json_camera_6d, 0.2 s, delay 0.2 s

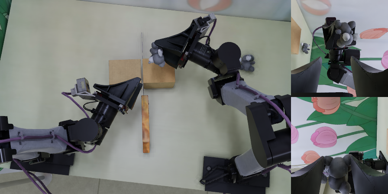R 35 -139 819, -89 -44 5, -12 35 93, 45. L -27 -37 819, 46 -87 16, -8 -22 -97, 50. Camera 978, 0 -20 -98
{"right": {"position": [0.035, -0.139, 0.819], "rotation": [0.431, -0.826, 0.364, -0.121, 0.347, 0.930], "gripper": 0.045}, "left": {"position": [-0.027, -0.037, 0.819], "rotation": [-0.885, -0.432, 0.175, -0.084, -0.221, -0.972], "gripper": 0.050}}

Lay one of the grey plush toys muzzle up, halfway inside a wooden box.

{"right": {"position": [0.035, -0.139, 0.819], "rotation": [0.431, -0.825, 0.364, -0.121, 0.347, 0.930], "gripper": 0.029}, "left": {"position": [-0.017, -0.055, 0.812], "rotation": [-0.903, -0.365, 0.228, -0.149, -0.233, -0.961], "gripper": 0.050}}
